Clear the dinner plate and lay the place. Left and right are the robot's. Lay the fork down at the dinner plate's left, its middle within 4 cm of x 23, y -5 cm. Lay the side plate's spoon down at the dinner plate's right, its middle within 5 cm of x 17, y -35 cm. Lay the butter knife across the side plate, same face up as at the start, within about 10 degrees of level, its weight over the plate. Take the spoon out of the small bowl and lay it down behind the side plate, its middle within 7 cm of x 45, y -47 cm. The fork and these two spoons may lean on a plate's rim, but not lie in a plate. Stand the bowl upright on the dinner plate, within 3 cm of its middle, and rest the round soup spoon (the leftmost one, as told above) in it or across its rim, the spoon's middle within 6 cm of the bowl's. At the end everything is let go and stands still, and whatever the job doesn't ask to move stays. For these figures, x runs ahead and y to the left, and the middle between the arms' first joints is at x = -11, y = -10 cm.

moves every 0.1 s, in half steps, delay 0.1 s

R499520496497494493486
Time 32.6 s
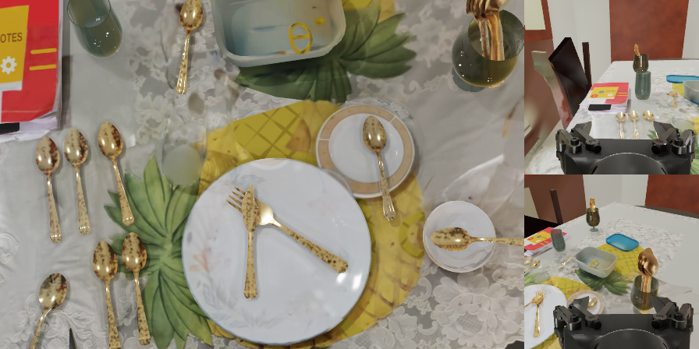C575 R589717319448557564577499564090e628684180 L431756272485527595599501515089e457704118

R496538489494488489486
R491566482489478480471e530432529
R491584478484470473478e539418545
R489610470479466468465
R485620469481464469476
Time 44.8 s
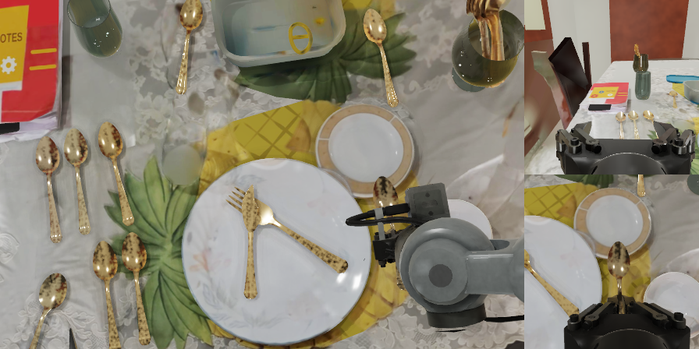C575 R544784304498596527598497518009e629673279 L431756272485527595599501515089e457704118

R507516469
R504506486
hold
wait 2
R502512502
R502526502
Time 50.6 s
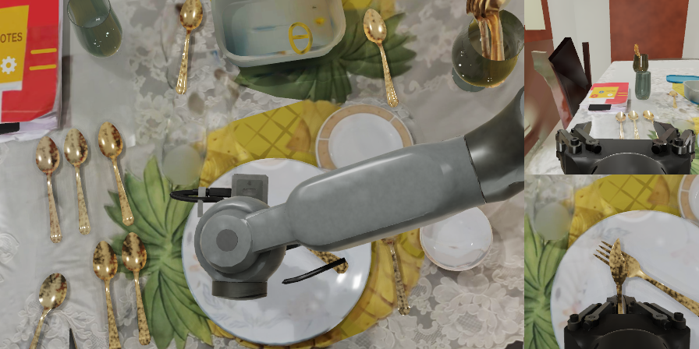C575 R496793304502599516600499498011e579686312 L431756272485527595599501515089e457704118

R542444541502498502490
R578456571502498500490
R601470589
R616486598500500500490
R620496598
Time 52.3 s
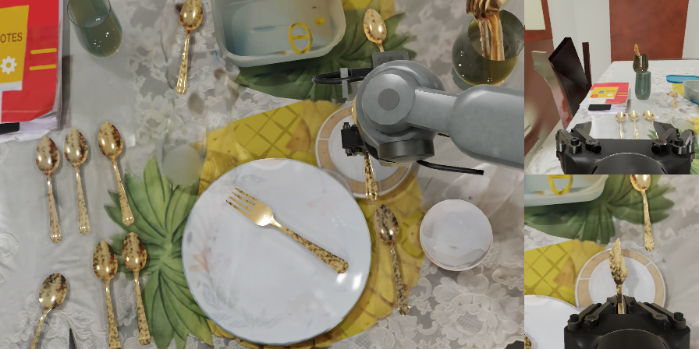C575 R536788338499599514600499509011e614675295 L431756272485527595599501515089e457704118

R502520498500496500490
R500514500
R500510498
R498506498500500498514
R498506498500500498513
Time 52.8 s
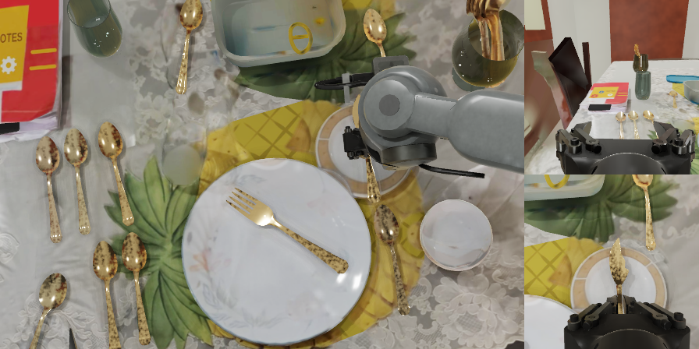C575 R537791338499599514599500511011e614676295 L431756272485527595599501515089e457704118

R498504500500500500511
hold
hold
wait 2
R500486500
R500472500
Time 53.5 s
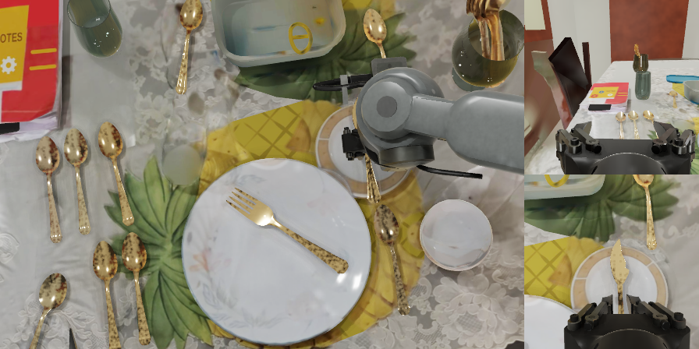C575 R536792338499599514599499511022e614676296 L431756272485527595599501515089e457704118

R488462488500486500500
R477462478500472500500
R458470457502460500500
R443480440502454500500
R434492422498450502506
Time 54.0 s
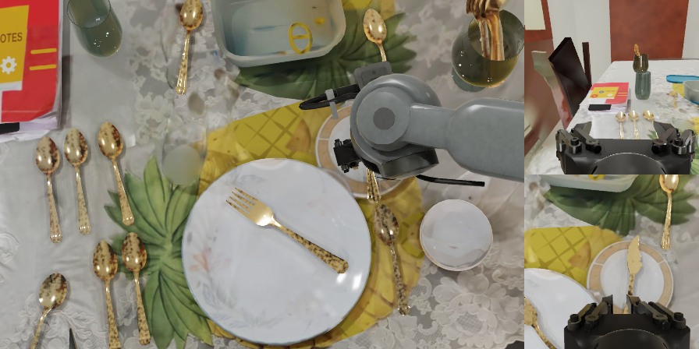C575 R531785332497599514595498531022e614674296 L431756272485527595599501515089e457704118

R430496422498450502506
R435496427500450500507e458478532
R438496429500448500500e452468537
R450492445500450498500
R457492455500456498500
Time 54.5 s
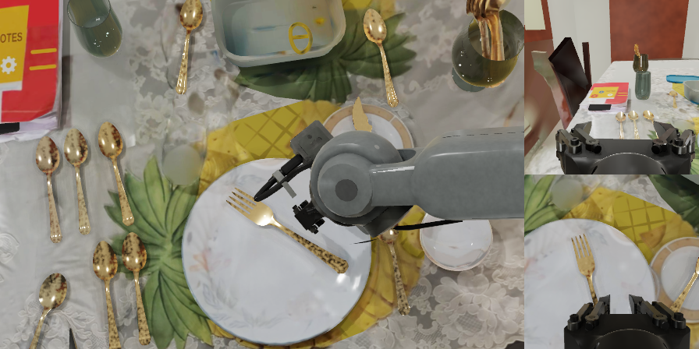C575 R516784314492599510572499569030e607671301 L431756272485527595599501515089e457704118

R467498468500468500500
R478504476500476500500e467466519
R491504491500488500500e475466514
hold
R499498504
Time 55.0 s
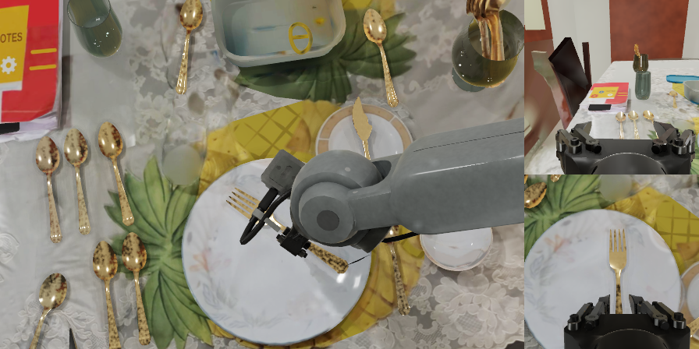C575 R510784307490599508556499583030e600667306 L431756272485527595599501515089e457704118

hold
hold
R493514503
R491530503
R494540499e463490518
R494540497e456480521
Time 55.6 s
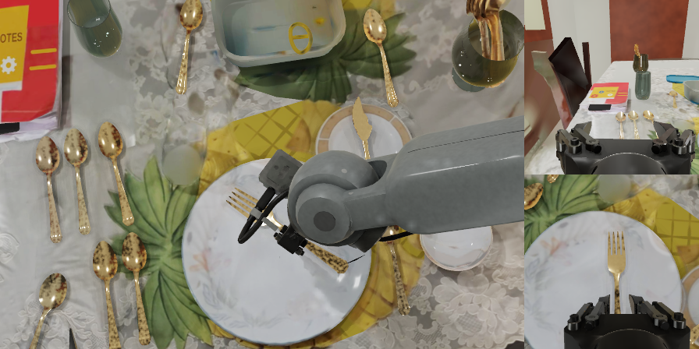C575 R509788308489599508556499583030e598667307 L431756272485527595599501515089e457704118

R499528504
R499520504
R498512500500500500470e470476511
R498508498500500500470e466466513
R501500504502498498480
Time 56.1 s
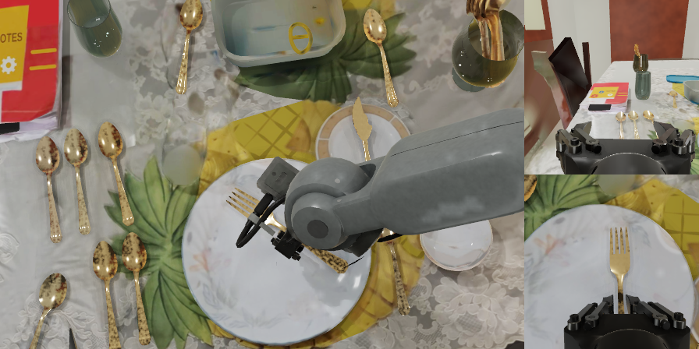C575 R509794307489599507557500582020e592664310 L431756272485527595599501515089e457704118

R502500502500500498485
R500500502500500500485
R500500502500500500485
hold
hold
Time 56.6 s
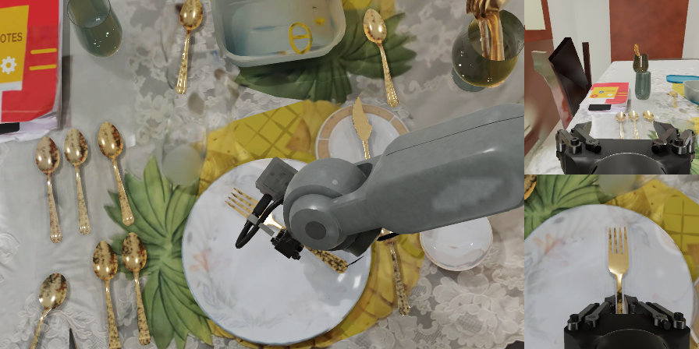C575 R509794308490599508556499583016e588661311 L431756272485527595599501515089e457704118

hold
R500484500
R500468500
R475452492502512500490e469456505
R450446482502524498490e441454515
R410458465502532500490
R380472454501542504490
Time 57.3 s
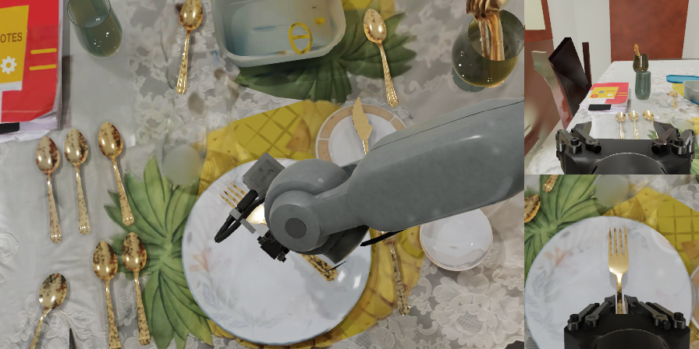C575 R503786306492599509568498574016e582656312 L431756272485527595599501515089e457704118

R370490440499544504490
R366502438499544506490
R384512441499542504490e401600508
R404516444498542500490e417614499
R432524446494532499490
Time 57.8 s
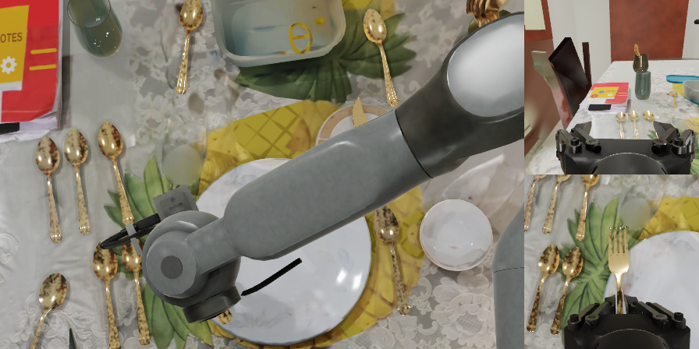C575 R476784296495599515593499538016e556667316 L431756272485527595599501515089e457704118

R452526458494518499490
R477516478498508498490e479548493
R491506491e497534495
R495502491
hold
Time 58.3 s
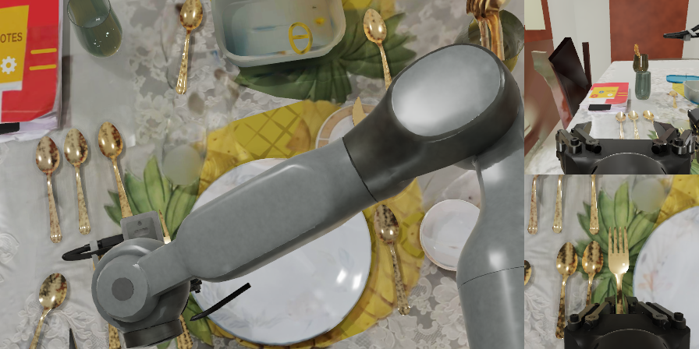C575 R468788290498599513597499526016e547681315 L431756272485527595599501515089e457704118

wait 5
R500512498
R500524498500502500490
R501532496e512554490
R499532496500502500490e512562488
R500526490
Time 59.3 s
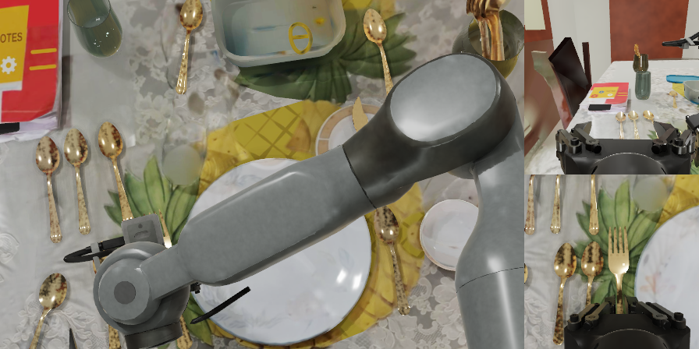C575 R467792290497599514597499526016e548686314 L431756272485527595599501515089e457704118

R501518496
R500510500500502500514
R500506500500500500509e509524495
R500504500500500500507e509522495
R501504496
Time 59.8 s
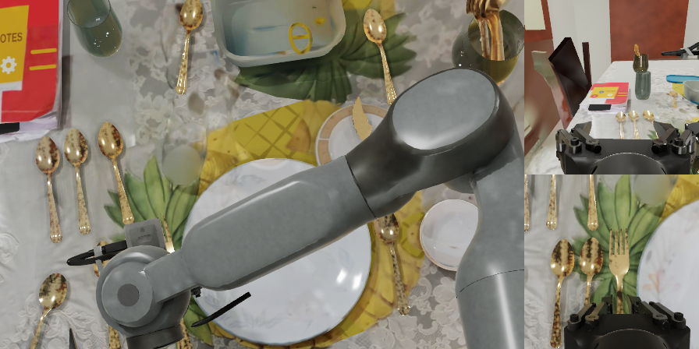C575 R467795290497599513597499525023e549692313 L431756272485527595599501515089e457704118

hold
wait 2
R500486500
R500470500
R517452505499504506500
R537442508500510512500
